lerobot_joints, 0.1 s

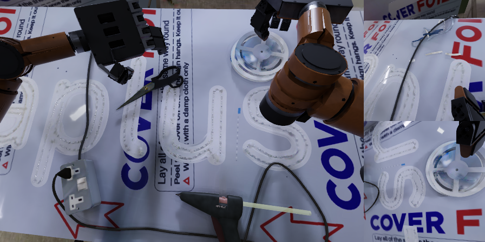R joints 144 -59 28 84 -9 -83 -96, 631 -392 88, -16 18 -97, -60 76 24, 63, tips -95 -72 150, -112 -136 155, -89 -155 152, -37 -91 42, -19 -109 35. L joints -123 -93 -85 73 -49 -39 -108, 541 7 67, 14 25 -96, 90 -44 1, 98, tips -94 63 158, -137 165 149, -115 188 147, -37 91 41, -19 109 34. Camera 227 -194 558, 24 9 -97, 8 -99 -7
{"right_j1.pos": 144.2, "right_j2.pos": -59.4, "right_j3.pos": 28.4, "right_j4.pos": 84.1, "right_j5.pos": -9.2, "right_j6.pos": -82.9, "right_j7.pos": -96.0, "right_grip.pos": 42, "right_thumb_x.pos": -95.4, "right_thumb_y.pos": -72.4, "right_thumb_z.pos": 150.3, "right_index_x.pos": -112.5, "right_index_y.pos": -136.4, "right_index_z.pos": 155.0, "right_middle_x.pos": -88.6, "right_middle_y.pos": -155.4, "right_middle_z.pos": 152.5, "right_ring_x.pos": -37.5, "right_ring_y.pos": -90.6, "right_ring_z.pos": 42.4, "right_little_x.pos": -18.8, "right_little_y.pos": -109.1, "right_little_z.pos": 34.8, "left_j1.pos": -123.3, "left_j2.pos": -93.1, "left_j3.pos": -85.3, "left_j4.pos": 72.9, "left_j5.pos": -49.2, "left_j6.pos": -39.0, "left_j7.pos": -107.8, "left_grip.pos": 65, "left_thumb_x.pos": -94.4, "left_thumb_y.pos": 63.1, "left_thumb_z.pos": 157.5, "left_index_x.pos": -137.5, "left_index_y.pos": 165.2, "left_index_z.pos": 148.6, "left_middle_x.pos": -114.6, "left_middle_y.pos": 187.8, "left_middle_z.pos": 146.8, "left_ring_x.pos": -37.2, "left_ring_y.pos": 90.6, "left_ring_z.pos": 41.4, "left_little_x.pos": -18.6, "left_little_y.pos": 109.1, "left_little_z.pos": 34.2}

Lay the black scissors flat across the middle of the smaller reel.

{"right_j1.pos": 145.1, "right_j2.pos": -60.8, "right_j3.pos": 24.2, "right_j4.pos": 88.6, "right_j5.pos": -12.1, "right_j6.pos": -81.0, "right_j7.pos": -100.7, "right_grip.pos": 42, "right_thumb_x.pos": -95.5, "right_thumb_y.pos": -72.4, "right_thumb_z.pos": 150.3, "right_index_x.pos": -112.8, "right_index_y.pos": -136.8, "right_index_z.pos": 155.0, "right_middle_x.pos": -88.9, "right_middle_y.pos": -155.8, "right_middle_z.pos": 152.4, "right_ring_x.pos": -37.7, "right_ring_y.pos": -90.8, "right_ring_z.pos": 42.3, "right_little_x.pos": -19.0, "right_little_y.pos": -109.3, "right_little_z.pos": 34.7, "left_j1.pos": -120.5, "left_j2.pos": -85.3, "left_j3.pos": -88.6, "left_j4.pos": 83.0, "left_j5.pos": -53.2, "left_j6.pos": -46.8, "left_j7.pos": -111.0, "left_grip.pos": 65, "left_thumb_x.pos": -94.2, "left_thumb_y.pos": 63.2, "left_thumb_z.pos": 157.5, "left_index_x.pos": -137.3, "left_index_y.pos": 164.9, "left_index_z.pos": 148.7, "left_middle_x.pos": -114.6, "left_middle_y.pos": 187.9, "left_middle_z.pos": 146.8, "left_ring_x.pos": -37.2, "left_ring_y.pos": 90.7, "left_ring_z.pos": 41.8, "left_little_x.pos": -18.9, "left_little_y.pos": 109.4, "left_little_z.pos": 33.9}
